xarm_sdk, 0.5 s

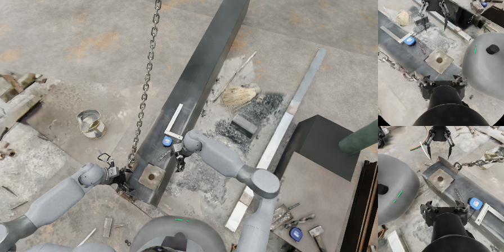R 466 102 370, -18 37 -91, 89 46 1, 96. L 343 305 359, 16 -37 -92, -91 -42 0, 96. Camera 150 -38 1524, 44 7 -89, 15 -99 0
right.set_servo_cartesian([466.4, 102.0, 370.3, 179.1, -24.3, 117.7])
right.set_gripper_position(844)
left.set_servo_cartesian([342.5, 304.6, 359.1, 179.7, -23.8, -65.4])
left.set_gripper_position(844)

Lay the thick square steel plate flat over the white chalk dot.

finish()
